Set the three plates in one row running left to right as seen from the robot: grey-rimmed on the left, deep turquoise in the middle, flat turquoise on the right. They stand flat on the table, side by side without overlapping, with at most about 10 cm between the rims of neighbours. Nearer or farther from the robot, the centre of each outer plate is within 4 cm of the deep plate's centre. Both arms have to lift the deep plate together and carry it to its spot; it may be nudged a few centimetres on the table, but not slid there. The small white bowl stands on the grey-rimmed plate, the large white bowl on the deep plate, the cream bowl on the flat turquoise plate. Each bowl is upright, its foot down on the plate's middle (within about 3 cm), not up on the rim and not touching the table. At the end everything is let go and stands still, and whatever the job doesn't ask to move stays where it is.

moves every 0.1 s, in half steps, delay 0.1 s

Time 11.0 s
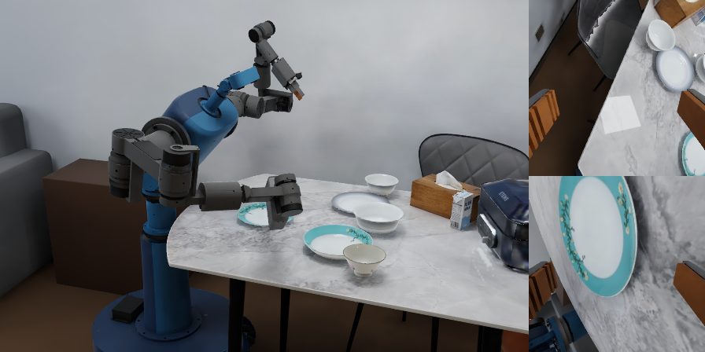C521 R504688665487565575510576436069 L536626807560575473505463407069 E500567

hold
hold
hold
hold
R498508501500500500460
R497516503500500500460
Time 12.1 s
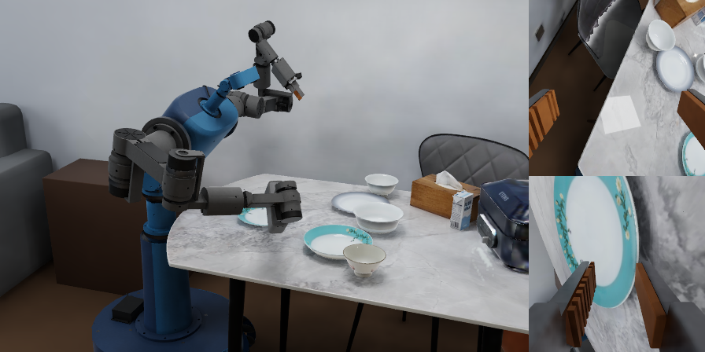C521 R504692666488565575509576436023 L536626807560575473505463407069 E500567

R499508503
R499508503
R499508503
R501508502
R501508502
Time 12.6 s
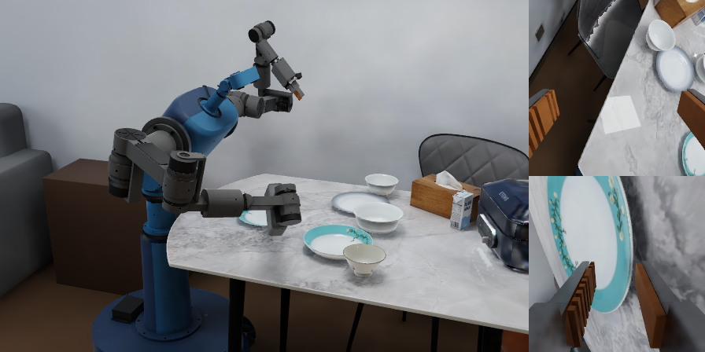C521 R504694667488565575509576436023 L536626807560575473505463407069 E500567

R499506503
R499506503
R501506502
R501504502
R498504501
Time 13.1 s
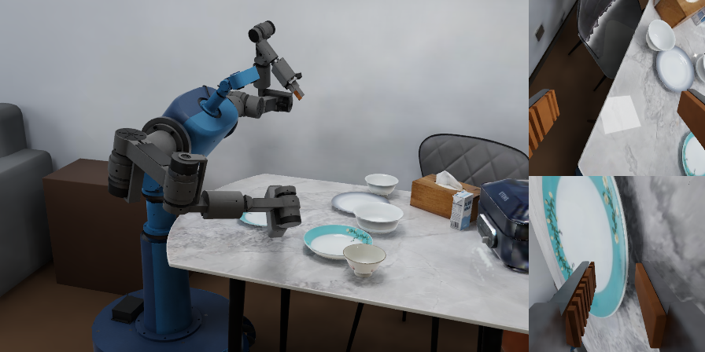C521 R504696667488565575509576436023 L536626807560575473505463407069 E500567

R498504501
R501504502
R501506502
R498506501
R498504501
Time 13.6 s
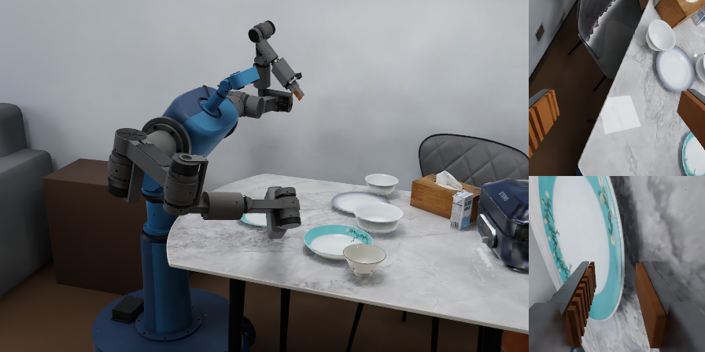C521 R504697668488565575509576436023 L536626807560575473505463407069 E500567

R501504502
R501506502
hold
hold
hold
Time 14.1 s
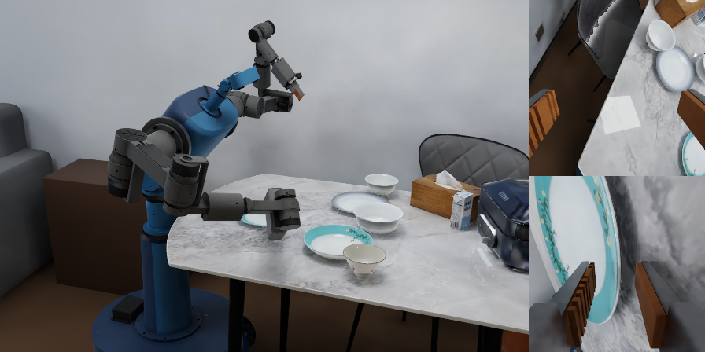C521 R504698668488565575509576436023 L536626807560575473505463407069 E500567

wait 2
R500502500
R500504500
R500504500
R500504500
hold
R500502500
R500504500
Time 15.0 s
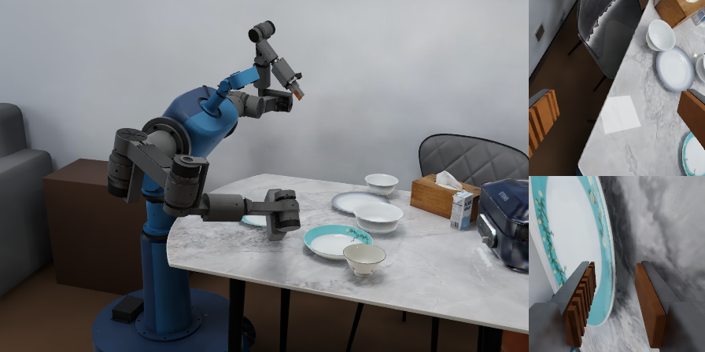C521 R504699668488565575509576436023 L536626807560575473505463407069 E500567

R500500500
R500500500
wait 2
R500498500
R500496500
R499498503
R498500507
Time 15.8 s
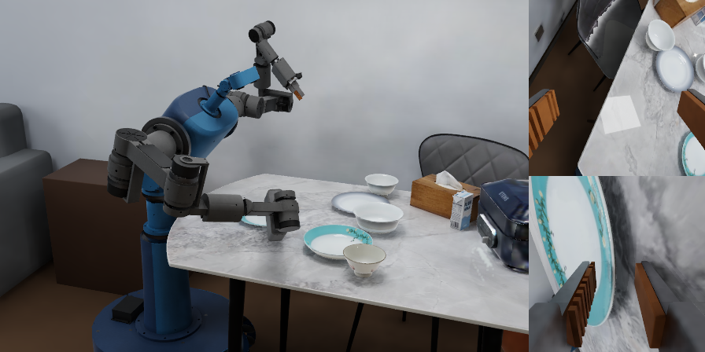C521 R504699668488565575509576436023 L537626806560575473505463407069 E500567

R499500509
R498500507
R498500507
R500500506
R500500504
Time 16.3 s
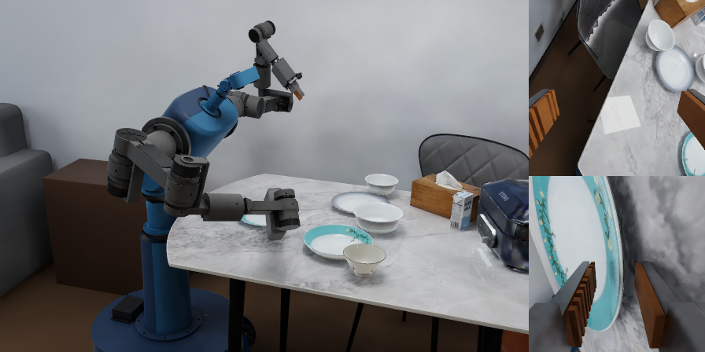C521 R504699670488565575510576436023 L537626806560575473505463407069 E500567

R498500505
R500500504
R500500504
R500500504
R500500504
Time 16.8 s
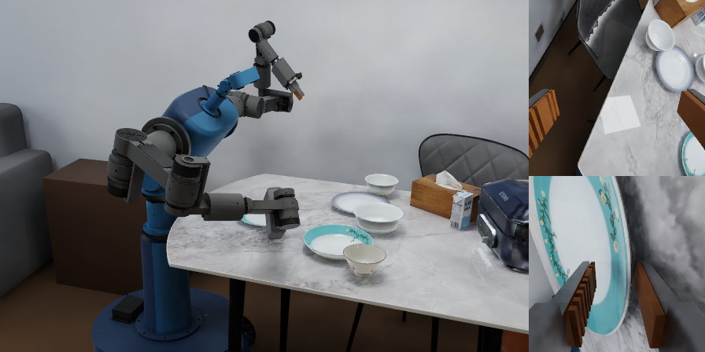C521 R504699671488565575510576436023 L537626806560575473505463407069 E500567

R498500505
R498500505
R500500504
R500500504
R500500504
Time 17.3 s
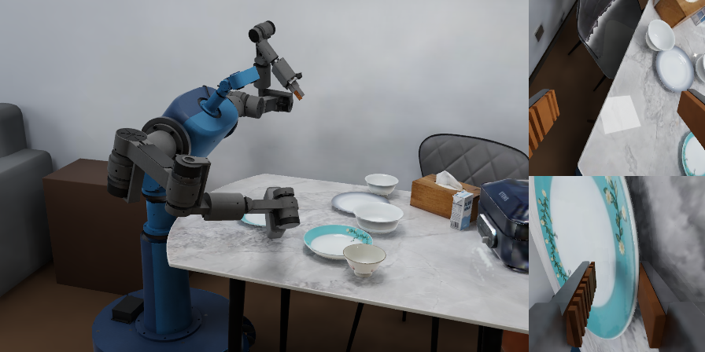C521 R504699672488565575510576436023 L537626806560575473505463407069 E500567

hold
hold
hold
hold
R500500500500500500478
R500500500500500500478
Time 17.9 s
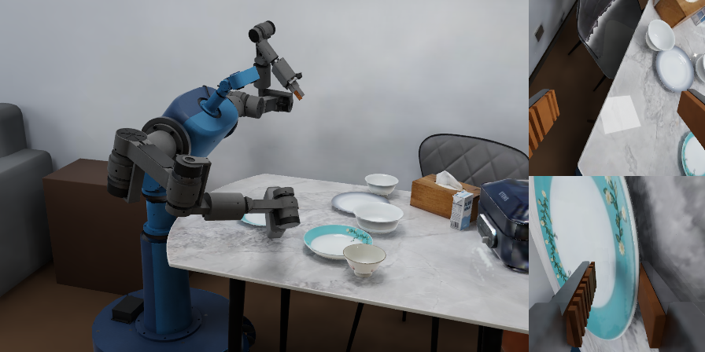C521 R504699673488565575510576436014 L537626806560575473505463407069 E500567

hold
hold
hold
R500488500502500499496
R500474500504500500496
R500460500511500502496
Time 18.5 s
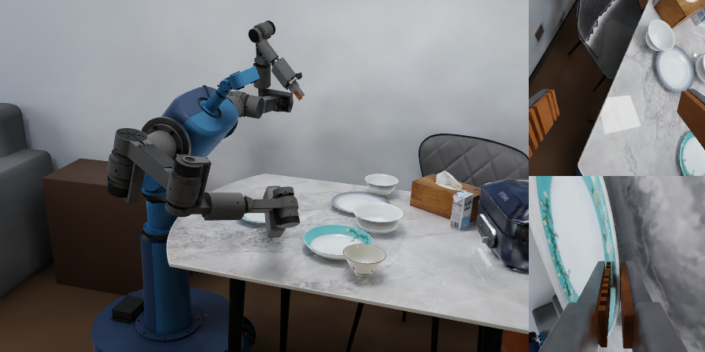C521 R503697673488564576510577437005 L537626806560575473505463407069 E500567

R500450500516500503497
R500442496522500502500
R500434489527500505500
R499460492517502504500
R499490498
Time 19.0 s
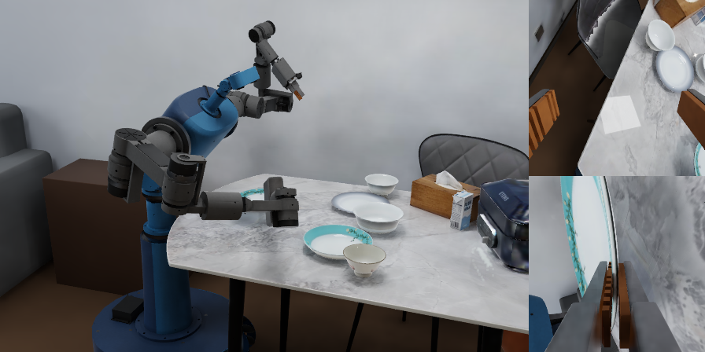C521 R503684672486549586507587452003 L537626806560575473505463407069 E500567

hold
hold
hold
R510504469498502501498
R528518385496510500498
R534528289494522500498
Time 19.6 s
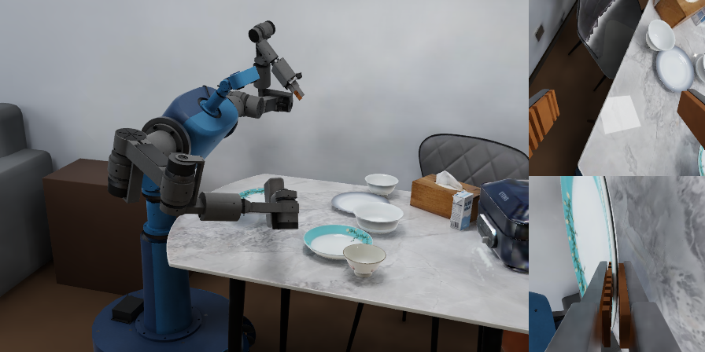C521 R506685662488550586506587450003 L536626807560575473506463407069 E500567

R515524228492530501498
R482512221494530500498
R457498265498528501498
R459494353500518500498
R479496444500508500498
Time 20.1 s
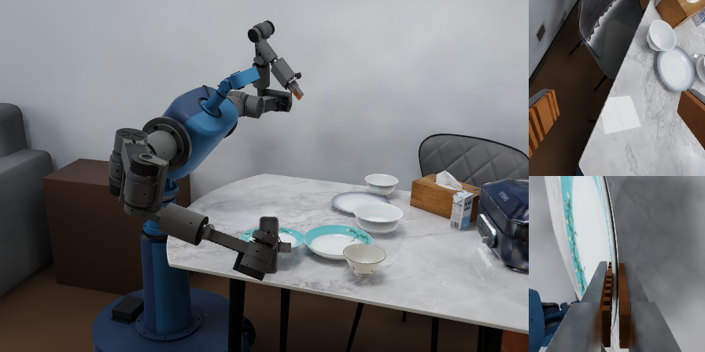C521 R501688601508554584494584446003 L536626807560575473505463407069 E500567

R497498491
hold
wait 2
R500508500496500500498
R500518500494500500498
R500520500494498500498
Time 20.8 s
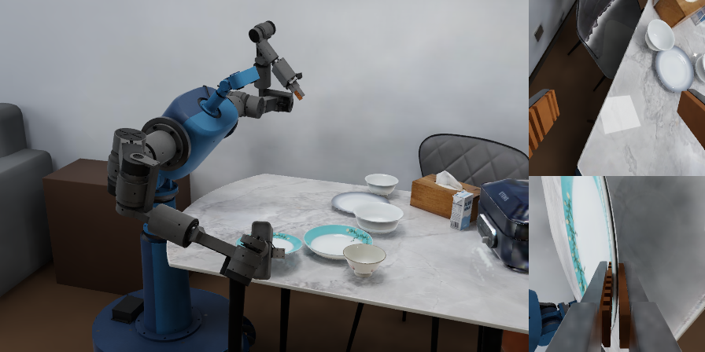C521 R501689600509556582494583445003 L537626806560575473505463407069 E500567

R500516500494498500498
R502514499
R502514499496500501498
R500514500494500502498
R500512500
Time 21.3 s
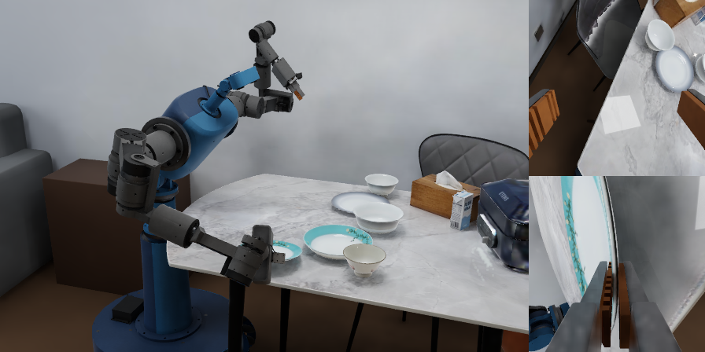C521 R500694599508560580493580441003 L537626806560575473505463407069 E500567

R500510500496500500498
R500508500
R500506500
R500508500
R502510499496500501498
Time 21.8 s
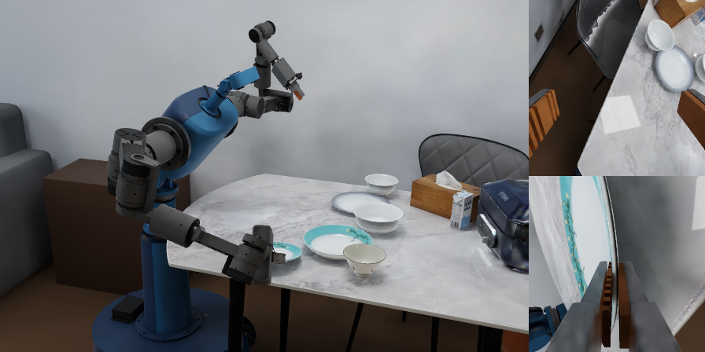C521 R501694600508560579494580440003 L537626806560575473505463407069 E500567

R502508499
R500506500
R499508498497500499498
R499508498
R500508500496500501498
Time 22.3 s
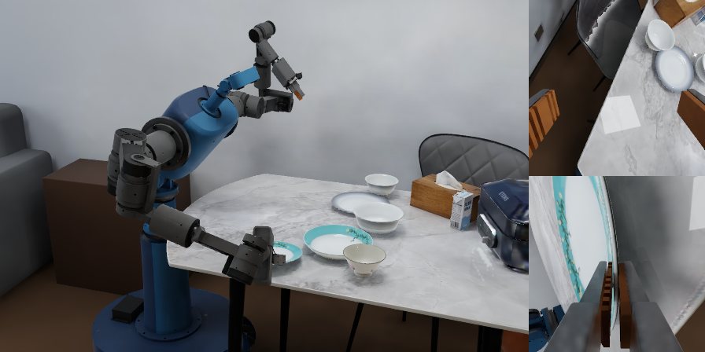C521 R501696600508562578494579439004 L537626806560575473505463407069 E500567

R500508500
R499506498
R499508498
R500508500496500501497
R500508500
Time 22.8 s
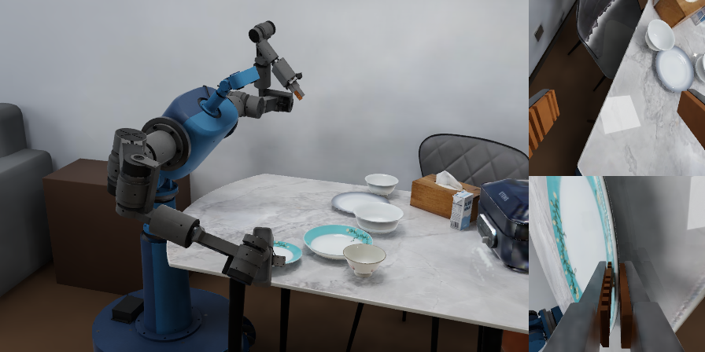C521 R501697600508563577493578438004 L537626806560575473505463407069 E500567

R499508498
R499506498
R499506498
hold
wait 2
R500502500497500499521
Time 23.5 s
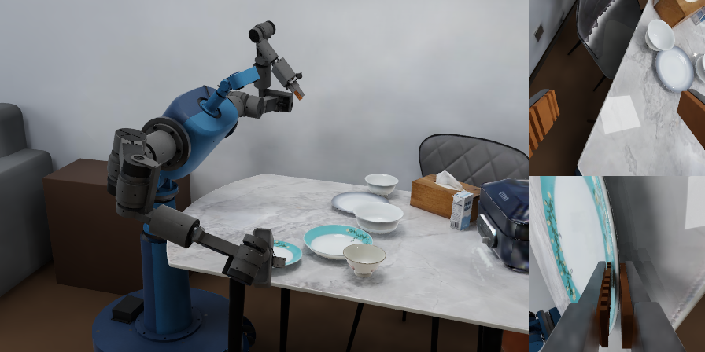C521 R501698600508563577493577437005 L537626806560575473505463407069 E500567

R500502500497500499521
R500500500500500500508
hold
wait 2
R500490483
R498478467
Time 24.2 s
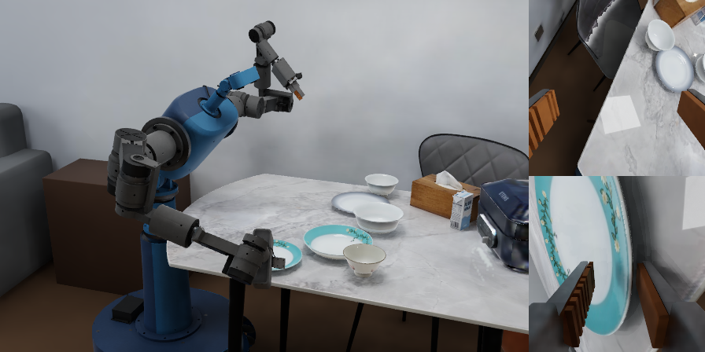C521 R500698598508564576493576436024 L537626806560575473505463407069 E500567

R499454468
R499434475
R500430487
R500434496
R500462500
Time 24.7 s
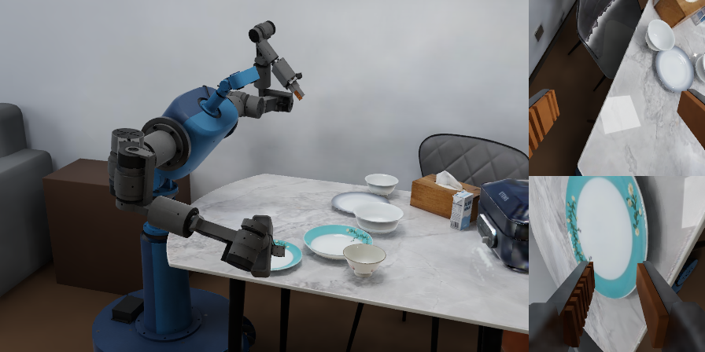C521 R500683593508565576493576436024 L537626806560575473505463407069 E500567

R500490500
hold
hold
R512504504496502501500
R540516515493512505500
R573528528489524506500
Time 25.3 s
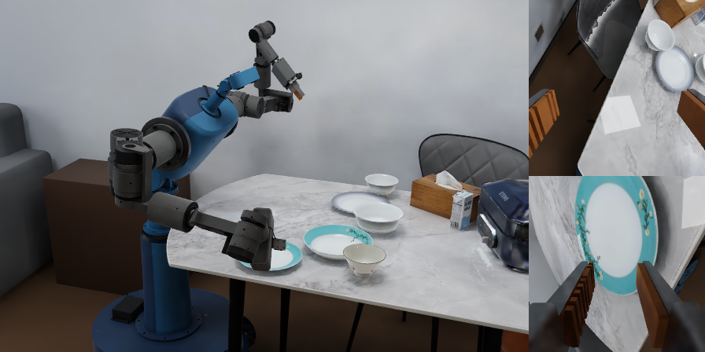C521 R504683593511566574488575435024 L537626806560575473505463407069 E500567

R598532540485530506500
R610528548486534503500
R613520556489534500500
R602512556493532498500
R580504547497526497500
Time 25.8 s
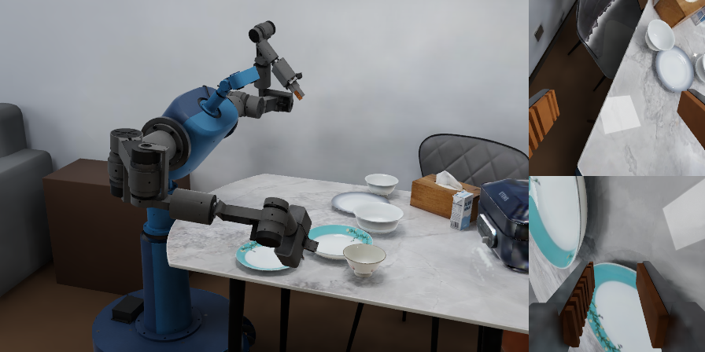C521 R531689606530574560464567435024 L537626806560575473505463407069 E500567

R548500531499514496500
R518500513
hold
hold
hold
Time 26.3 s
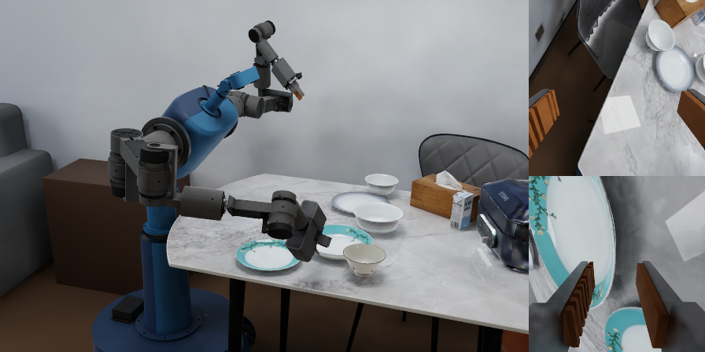C521 R537689610535574558462568437024 L536626806560575473505463407069 E500567

hold
L503498497
L512490487501502502500
L524482472501504502500
L536478454501506504500
L551478436502508506500
L560482416500510506500
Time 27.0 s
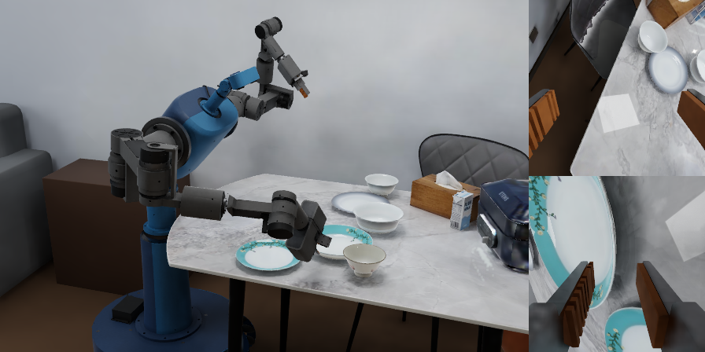C521 R537689610535574558462568437024 L543622799557577471503463407069 E500567

L570490395501512508500
L577504373500514511500
L579522349496516512500
L574544332495518515500
L564570316494520517500
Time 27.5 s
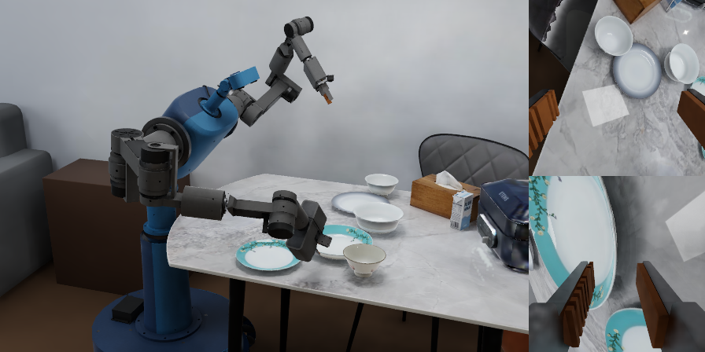C521 R538689610535574558462568437024 L564624761544581462494460409069 E500567

L550594305491520521500
L531612301487518522500
L510626302486516524500
L488634311484514525500
L467634323482512526500
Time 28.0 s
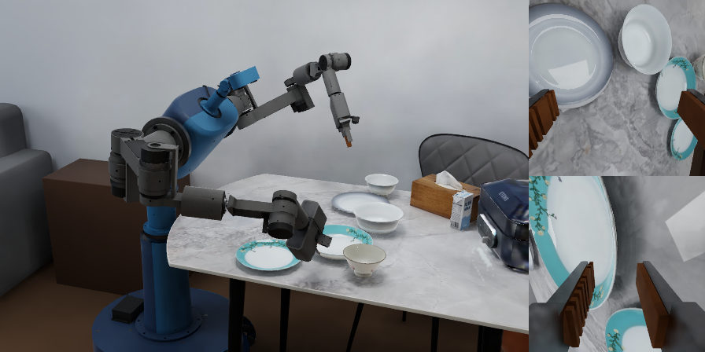C521 R538689610535574558462568437024 L571654709521581445490446416068 E500567

L449628340484510525500
L440614360485506523500
L438596384486504520500
L443576410487504518500
L455554436490502512500
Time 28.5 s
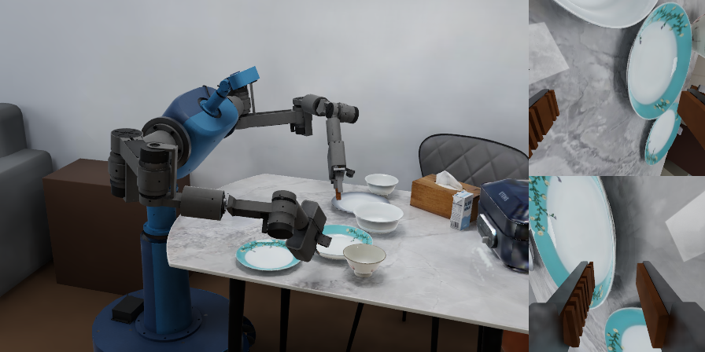C521 R537689610535574558462568437024 L557681675502575433497434425068 E500567

L472532464495500508500
L489512487
hold
hold
hold
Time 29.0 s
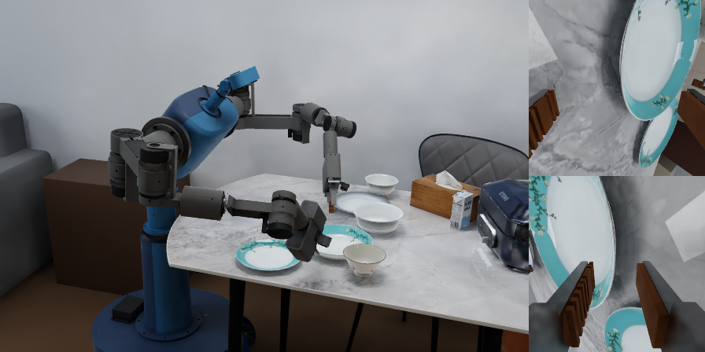C521 R537689610535574558462568437024 L554685670499573432499432427068 E500567

hold
R502506506500500500506 L499510492500500500462
R505512509500500500506 L500518483500500500462
R506514511 L499520479500500500487
R506514511 L497520482
R505508507 L498512488
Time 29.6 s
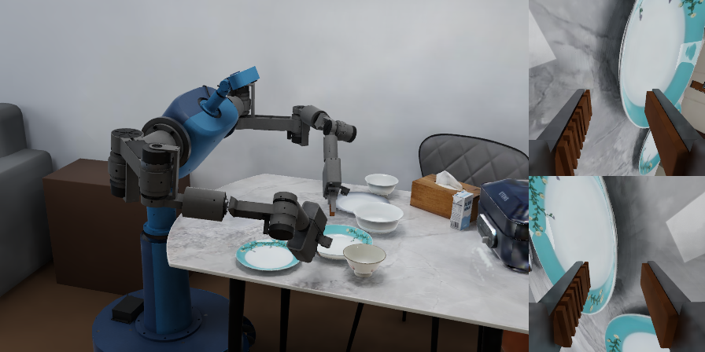C521 R539691612535574558462568437030 L553689667499573432500432427031 E500567

R503508508 L498510490
R503510508 L500514487
R505510507 L499514485
R505510507 L500512487
R503508508 L498512490
